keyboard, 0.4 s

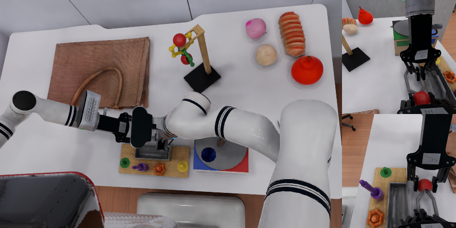R -220 788 146, -46 89 1, 2 -1 100, 7. L -281 777 165, 69 72 -9, -13 0 -99, 33. Camera 831, -21 94 26, 98 22 0

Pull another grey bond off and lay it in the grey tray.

R> d4 f2 k1 x7 L> a3 f2 x33
